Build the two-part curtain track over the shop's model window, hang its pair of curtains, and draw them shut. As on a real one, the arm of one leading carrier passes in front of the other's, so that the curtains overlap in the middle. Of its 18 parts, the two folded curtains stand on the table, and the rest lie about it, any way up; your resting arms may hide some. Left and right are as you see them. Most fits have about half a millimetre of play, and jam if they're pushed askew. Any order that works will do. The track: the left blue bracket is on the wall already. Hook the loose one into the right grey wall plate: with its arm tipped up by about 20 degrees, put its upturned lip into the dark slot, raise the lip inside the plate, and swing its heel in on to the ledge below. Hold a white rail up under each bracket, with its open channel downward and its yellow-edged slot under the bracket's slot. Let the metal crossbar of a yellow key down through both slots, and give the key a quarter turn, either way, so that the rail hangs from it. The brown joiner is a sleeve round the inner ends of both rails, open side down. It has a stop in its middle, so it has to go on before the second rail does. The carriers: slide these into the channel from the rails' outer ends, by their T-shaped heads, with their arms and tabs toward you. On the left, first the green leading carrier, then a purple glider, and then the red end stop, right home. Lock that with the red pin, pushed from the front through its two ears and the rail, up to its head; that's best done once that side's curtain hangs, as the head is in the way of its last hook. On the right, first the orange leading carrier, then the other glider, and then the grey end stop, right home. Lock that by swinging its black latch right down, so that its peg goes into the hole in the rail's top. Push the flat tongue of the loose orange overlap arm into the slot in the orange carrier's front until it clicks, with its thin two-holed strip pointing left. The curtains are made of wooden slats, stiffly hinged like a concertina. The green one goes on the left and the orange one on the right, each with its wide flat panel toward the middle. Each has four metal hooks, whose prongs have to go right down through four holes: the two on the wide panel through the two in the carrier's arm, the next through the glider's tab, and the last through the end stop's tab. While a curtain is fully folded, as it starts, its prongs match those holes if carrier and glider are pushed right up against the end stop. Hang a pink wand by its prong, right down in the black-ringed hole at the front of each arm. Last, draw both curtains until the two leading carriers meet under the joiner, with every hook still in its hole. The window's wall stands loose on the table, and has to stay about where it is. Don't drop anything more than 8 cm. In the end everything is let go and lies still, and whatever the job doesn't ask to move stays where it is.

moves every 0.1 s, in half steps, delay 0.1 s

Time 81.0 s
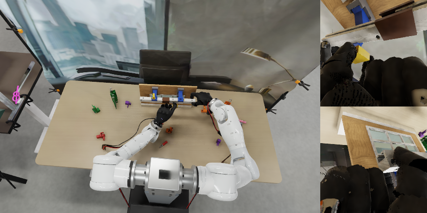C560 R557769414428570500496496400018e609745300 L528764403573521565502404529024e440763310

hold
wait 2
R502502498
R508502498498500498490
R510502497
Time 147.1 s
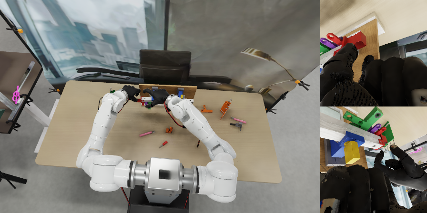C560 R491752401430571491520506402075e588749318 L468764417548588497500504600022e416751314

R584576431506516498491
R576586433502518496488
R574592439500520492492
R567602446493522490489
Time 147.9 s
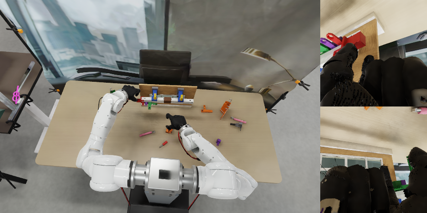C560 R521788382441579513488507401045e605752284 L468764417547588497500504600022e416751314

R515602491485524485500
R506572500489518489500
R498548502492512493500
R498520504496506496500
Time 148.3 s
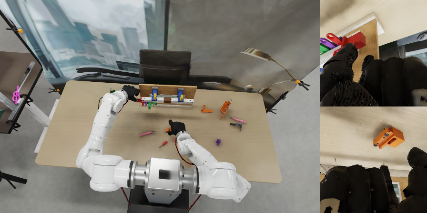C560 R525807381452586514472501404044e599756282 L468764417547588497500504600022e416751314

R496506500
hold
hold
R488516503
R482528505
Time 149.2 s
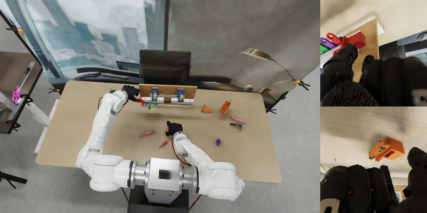C560 R521814382452587514472500404044e593760284 L468764417547588497500504600022e416751314

R492510500
R492510502
R490512501
R492514502
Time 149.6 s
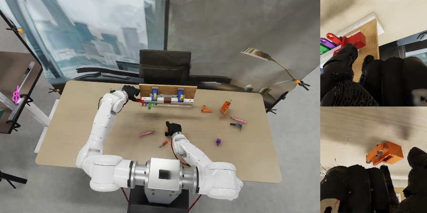C560 R520816383452587514472500404044e592760284 L468764417547588497500504600022e416751314

R492512502
R494506500500498500460
R496500500500498500460
R498500500500500500481
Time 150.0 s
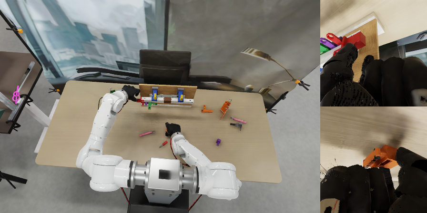C560 R519817383452587514472500404022e591761285 L468764417547588497500504600022e416751314

R498500500500500500481
R500502498500500500481
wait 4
R500472500 L522478499498502496500
R500446500 L542456497498504492500
R502428496511488489490 L572430498499506488500
R505430488521476477490 L590422495497508486500
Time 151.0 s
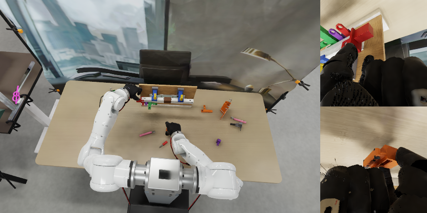C560 R519811382453587514474501404022e594759285 L473758416550586494502506600022e419751317

R517440483522468469490 L604420494497510486514
R525444486524464466490 L604424494497510486514
R540446498528464464490 L612434491497514486520
R546448503528466464490 L614444491497514488515
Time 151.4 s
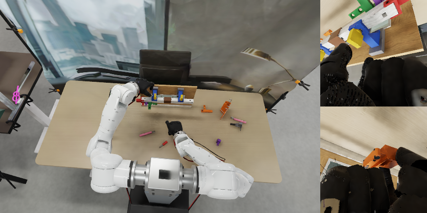C560 R523799380470593520498521402022e605752287 L493743415558581488509508599038e428749328

R557450511526466464490 L618460491497514490521
R563450516526466464490 L620470491498516492515
R572452526528468462490 L624486490498518494521
R574454532528466462490 L626498490500516494516
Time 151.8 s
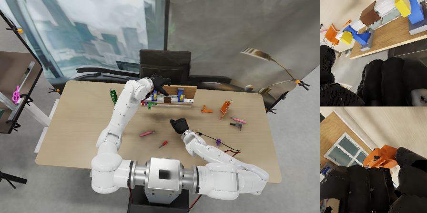C560 R536789382489593534534536413022e619738288 L520735413561576479522509597069e442746337

R578458537528466464490 L624518488500516498521
R583460541528468464490 L624530488500518500515
R583466545526470462490 L618544489502518502509
R579468547528468462490 L614554489502516504505
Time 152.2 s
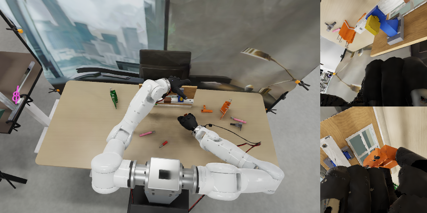C560 R550782389501586551564538433022e626725289 L544740411559576473533507594091e455744340

R575472552528468464490 L597558488502512504500
R571478554526468464490 L583556489502510504500
R564480556528468464490 L558544492502508504500e526490504
R558484557528470464490 L540532496502506504500e516490505
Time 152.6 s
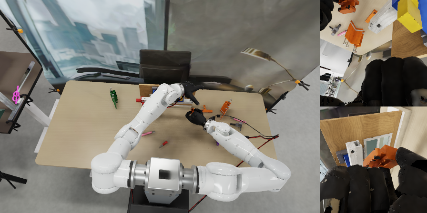C560 R561778397506575566585531457022e628720290 L560750409556578471540506592093e463743340

R545492555526470464490 L518516499
R533496554526468464490 L508506498
R519500549524472470490
R509502544520476475490
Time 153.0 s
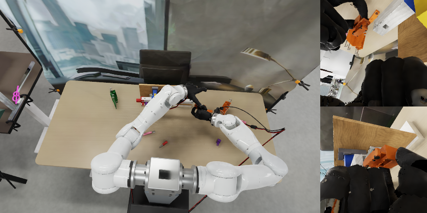C560 R569777407506559581598512483022e627721295 L563753409554579470541506591093e465742341

R500504530515482481490
R497500522509488487490
R499500510504494494490
R498496506
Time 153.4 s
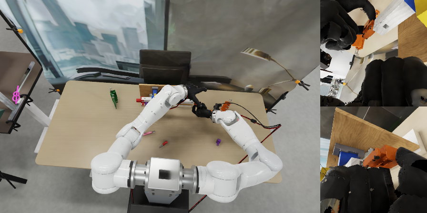C560 R570778412503551586600500496022e624723301 L563753409554579471541506591093e465742341

hold
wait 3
R496502502500502506490
R490506503499506512490
R492508500499504510490
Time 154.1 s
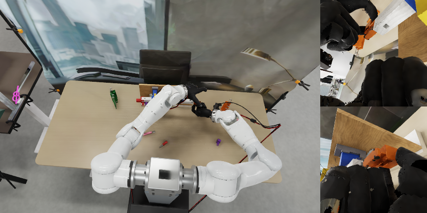C560 R569779413503551586600504494022e624724301 L563753409554579471541506591093e465742341

R494502500
R496498500
R494498500
R492498500
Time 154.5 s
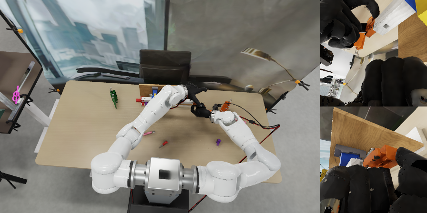C560 R568779412502551586600506494022e623725301 L563753409554579471541506591093e465742341

R492498500
R490498501
R492498500
R492498500
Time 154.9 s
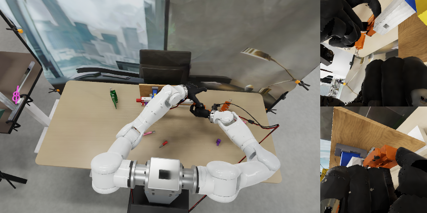C560 R566779413502551586600506494022e623725301 L563753409554579471541506591093e465742341

R488498501
R484498501
R486500501
R488500501
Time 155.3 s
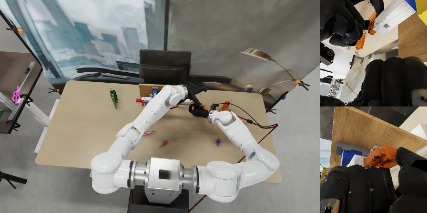C560 R564779413502551586600506494022e623726302 L563753409554579471541506591093e465742341

R486500499
R488500499
R486500499
R486500501
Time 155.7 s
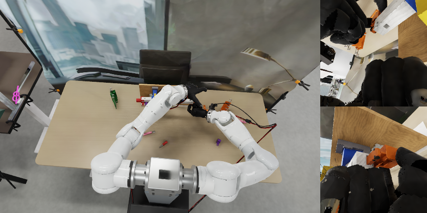C560 R562779413502551586600506494022e622726302 L563753409554579471541506591093e465742341

R486500499
R488500499
R486500499
R488500501
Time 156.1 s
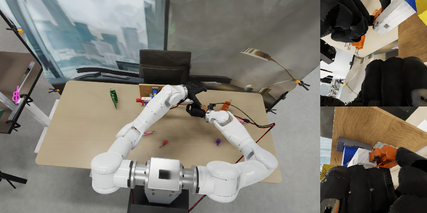C560 R559779413502551586600506494022e622727303 L563753409554579471541506591093e465742341

R486498501
R486500499
R488500499
R490500499
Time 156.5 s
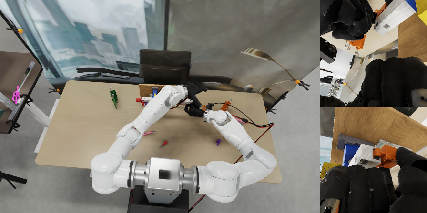C560 R557779413502551586600506494022e621728303 L563753409554579471541506591093e465742341

R490500499
R490500499
R492500498
R494500498
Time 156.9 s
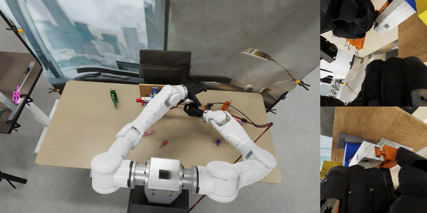C560 R556779413502551586600506494022e621728304 L563753409554579471541506591093e465742341

R496500498
hold
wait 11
R500500502500500500516
R500500502500500500516
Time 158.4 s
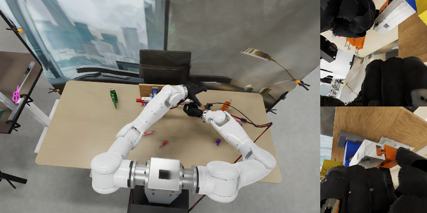C560 R555779413502551586600506494022e621728304 L563753409554579471541506591093e465742341

R500500500500500500513
hold
hold
hold
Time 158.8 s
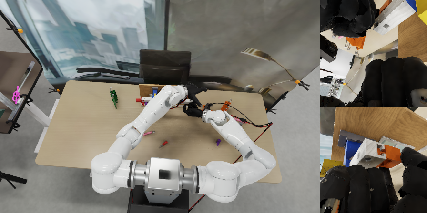C560 R555778413502551586600506494031e621728303 L563753409554579471541506591093e465742341

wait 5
R503488482
R504476462
R505478452492516494500
R505486448481530489500
R503492448479536489500
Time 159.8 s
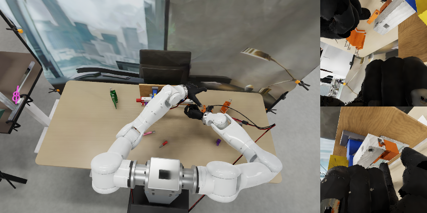C560 R557776406512555583599502485032e625724299 L563753409554579471541506591093e465742341

R509496453477542487500
R513502457479546487500
R514500461483548489500
R520506461485548491500
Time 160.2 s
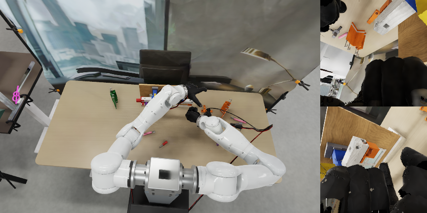C560 R563777396547565560585486449032e625725295 L563753409554579471541506591093e465742341

R524508462490550493500
R534514464492552494500
R536518464494552496500
R548522467500554498500
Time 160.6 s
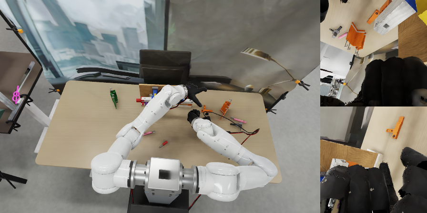C560 R570779390567564536562478424032e621732295 L563753409554579471541506591093e465742341

R552524467502554500500
R562530466504554506500
R568534470511554509500
R578538471513552513500
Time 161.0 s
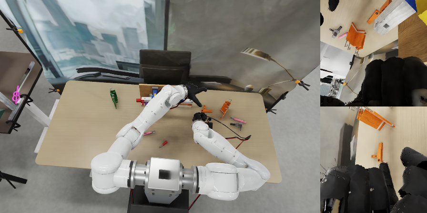C560 R582783383575565510528482406032e617739292 L563753409554579471541506591093e465742341

R580538471515548517500
R586536473519546523500
R586536473522542529500
R583534475522536535500
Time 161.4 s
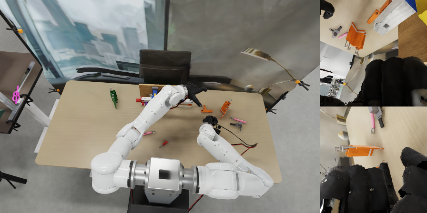C560 R598791379564576495495497400032e619738283 L563753409554579471541506591093e465742341

R579532475522532537500
R573528476522528539500
R567528476523522543500
R561524478521518545500
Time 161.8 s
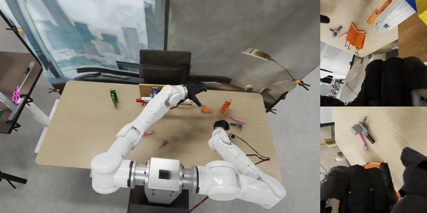C560 R611797375536593499473509404032e624730272 L563753409554579471541506591093e465742341

R557524477519516545500
R549520477521512545500
R545520475521510547500
R536520474519508549500
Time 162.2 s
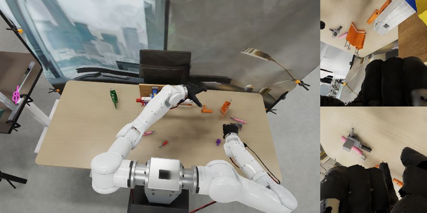C560 R620801371497599515460512409032e625723261 L563753409554579471541506591093e465742341

R533518476517506551500
R527514478517504551500
R523512481519504551500
R515510481517502551500
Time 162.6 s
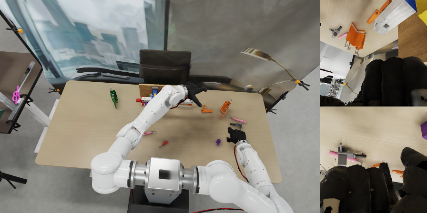C560 R623804368465590526456508411032e621726254 L563753409554579471541506591093e465742341

R513510483517500551500
R505508484517498551500
R501510482517498553500
R487508479515498543500
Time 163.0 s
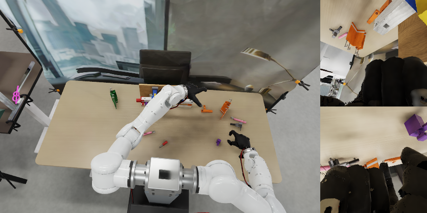C560 R623805364433566535456503410032e618732254 L563753409554579471541506591093e465742341

R476508475510498531500
R468502476505498516500
R471500480
R479498487
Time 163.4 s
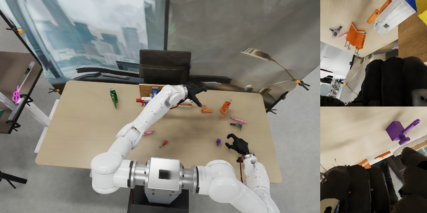C560 R617805359422550537457500410032e615736255 L563753409554579471541506591093e465742341

R492500494
hold
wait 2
R487506509500502500492
R475514514500502500492
